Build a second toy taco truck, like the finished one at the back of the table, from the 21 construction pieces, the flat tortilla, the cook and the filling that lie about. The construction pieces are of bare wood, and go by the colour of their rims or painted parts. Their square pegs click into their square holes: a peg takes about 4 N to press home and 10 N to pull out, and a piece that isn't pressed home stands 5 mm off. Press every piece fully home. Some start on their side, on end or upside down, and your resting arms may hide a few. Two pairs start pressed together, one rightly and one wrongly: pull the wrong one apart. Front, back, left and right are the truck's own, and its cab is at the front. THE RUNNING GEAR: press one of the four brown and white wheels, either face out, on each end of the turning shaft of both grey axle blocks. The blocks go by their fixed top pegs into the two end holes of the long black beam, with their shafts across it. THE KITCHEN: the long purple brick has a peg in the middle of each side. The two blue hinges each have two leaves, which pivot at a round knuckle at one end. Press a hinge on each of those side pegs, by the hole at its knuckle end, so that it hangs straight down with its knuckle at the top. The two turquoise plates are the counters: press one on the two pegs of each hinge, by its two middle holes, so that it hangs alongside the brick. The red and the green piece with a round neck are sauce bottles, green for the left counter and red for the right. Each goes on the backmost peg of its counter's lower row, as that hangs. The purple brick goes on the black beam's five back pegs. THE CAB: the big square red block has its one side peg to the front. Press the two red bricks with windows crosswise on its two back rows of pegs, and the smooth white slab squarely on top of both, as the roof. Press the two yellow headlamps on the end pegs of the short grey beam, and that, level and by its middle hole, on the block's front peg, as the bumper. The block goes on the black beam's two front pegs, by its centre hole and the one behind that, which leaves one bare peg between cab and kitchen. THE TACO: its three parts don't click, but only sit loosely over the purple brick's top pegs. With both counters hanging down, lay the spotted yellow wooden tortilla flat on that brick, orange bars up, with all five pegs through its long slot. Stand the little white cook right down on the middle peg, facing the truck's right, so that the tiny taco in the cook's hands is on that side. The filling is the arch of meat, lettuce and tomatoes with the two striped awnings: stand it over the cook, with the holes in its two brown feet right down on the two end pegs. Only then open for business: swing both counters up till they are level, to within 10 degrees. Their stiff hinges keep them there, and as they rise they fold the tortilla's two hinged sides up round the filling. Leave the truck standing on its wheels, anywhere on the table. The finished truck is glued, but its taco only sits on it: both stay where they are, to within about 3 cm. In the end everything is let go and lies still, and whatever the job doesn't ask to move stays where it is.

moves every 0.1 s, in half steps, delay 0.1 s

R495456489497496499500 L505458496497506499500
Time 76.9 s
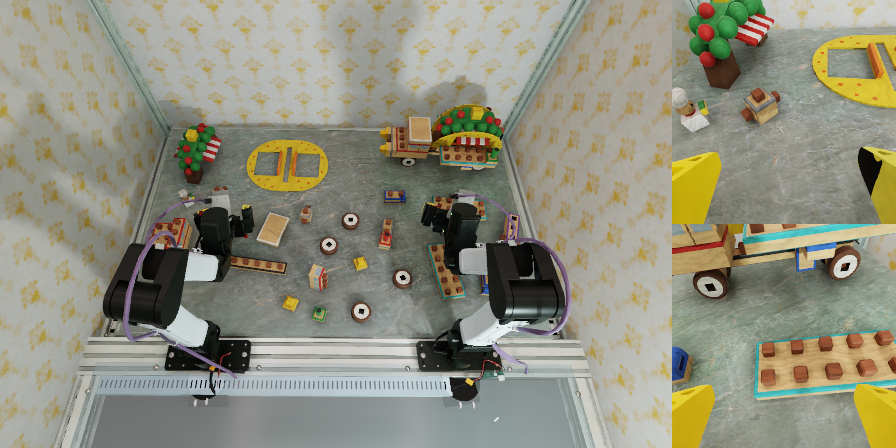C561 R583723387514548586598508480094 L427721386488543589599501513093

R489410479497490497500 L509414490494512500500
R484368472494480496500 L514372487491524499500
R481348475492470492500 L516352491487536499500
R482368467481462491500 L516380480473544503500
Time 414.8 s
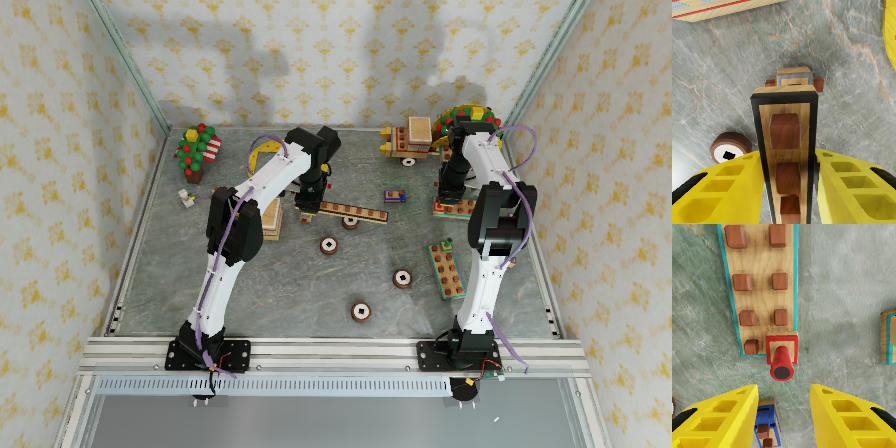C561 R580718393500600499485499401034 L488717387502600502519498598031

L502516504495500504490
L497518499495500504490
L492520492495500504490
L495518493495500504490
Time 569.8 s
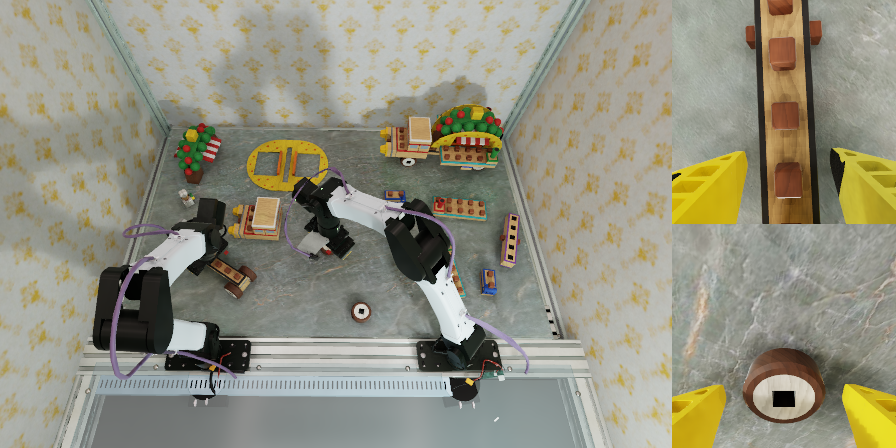C561 R498735364500600500427500569078 L413730355463590525555500583056

R500506500
hold
hold
R500498500500500500460 L500500500500498500460
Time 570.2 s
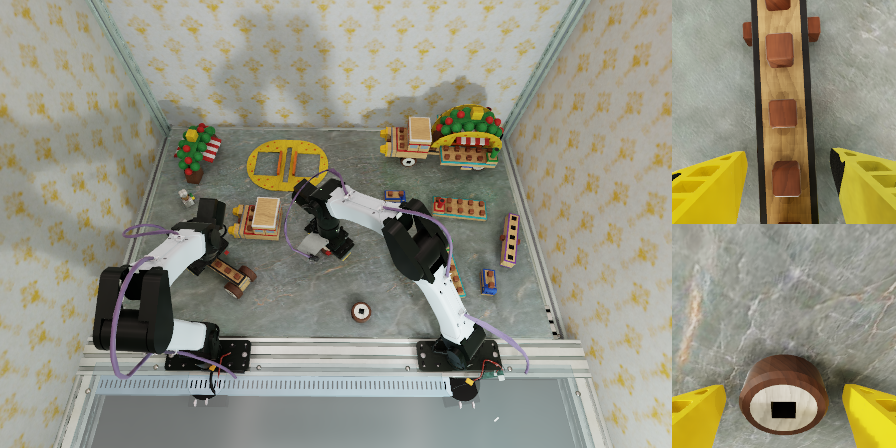C561 R498737364501600500427501569078 L413730355464590525555499583056

R500498500500500500460 L500500500500498500460
R500498500500500500460 L500500500500498500462
R500498500500500500460 L500498500500498500470
R500498500500500500460 L500500500500498500470
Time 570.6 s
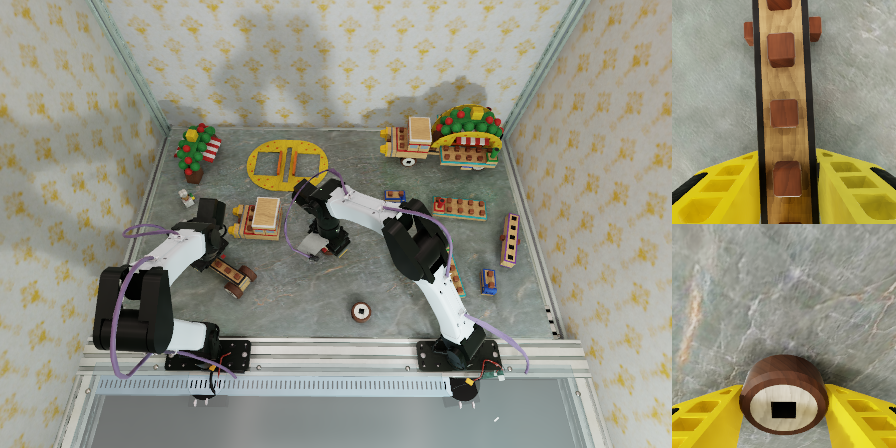C561 R498737364501600500427501569051 L413730355464590525555499583031

R500498500500500500460 L500500500500498500470
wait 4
L500480500
L500462500
R500484500 L500442504
R500468500 L500428504
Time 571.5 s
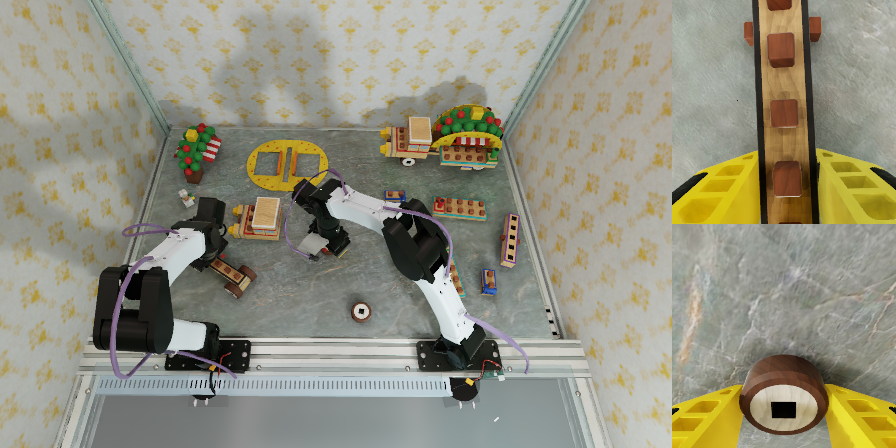C561 R498737364501600500427501569051 L413729355464590524555500584031

R500458500 L510414498
R502452499 L521404487
R507452495 L530398479
R506418484496504510490 L559402464
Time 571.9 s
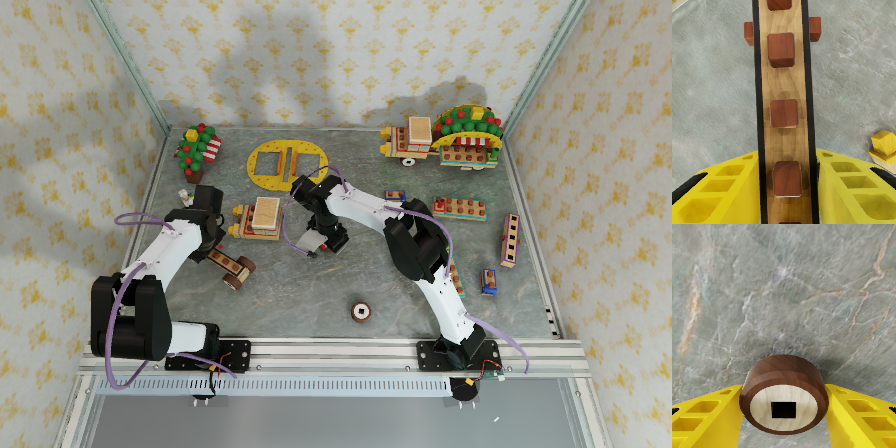C561 R497733365500600501427500569051 L415718356465590525554498584031

R506384478492510523490 L580406449
R503360471492512534490 L577426446506504500490
R496344469493514540490 L555444446516502496490
R498354470493514540490 L534456453523502492490
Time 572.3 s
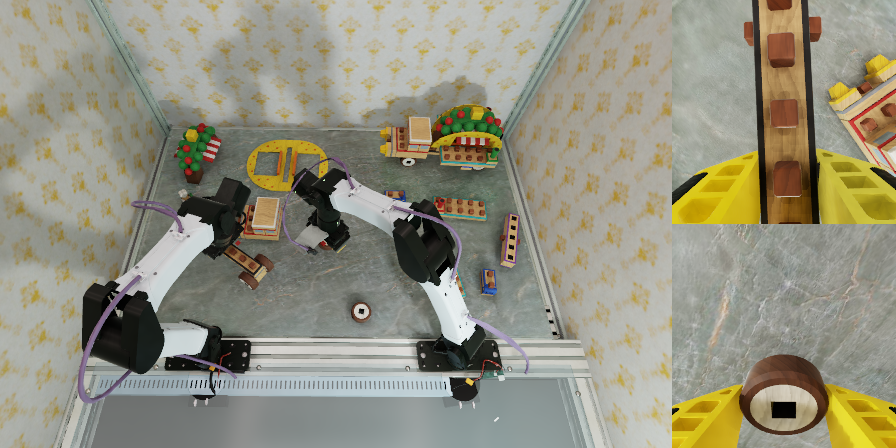C561 R496723363493600499429496571051 L430707353469591529559495580031

R499372468490514537490 L533464460527504491490
R498382464490512537490 L541476463525510492490
R495382463490512537490 L541480468525510492490
R493374462490512539490 L541480474528510490490
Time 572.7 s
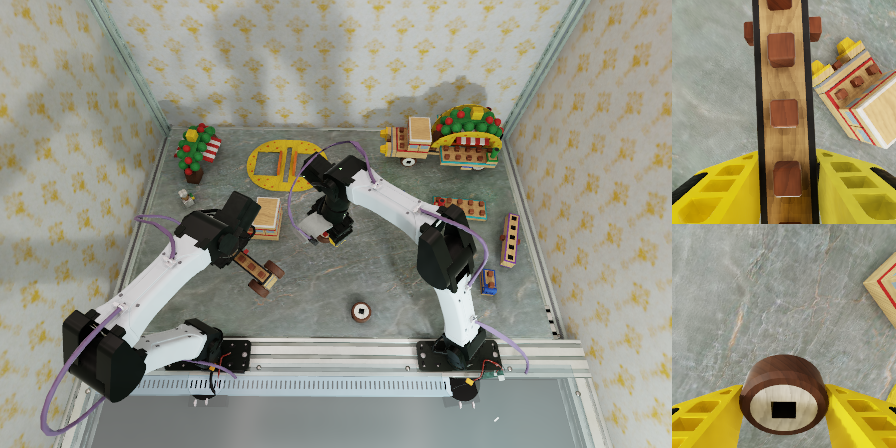C561 R495708360478598497435488575051 L438702347478589541562481576031

R493370462491514541490 L543480478532508489490
R491370463491514541490 L543480479534508488490
R490388465493512535490 L557478485541510483490
R488406471494508531490 L568474486546510476490
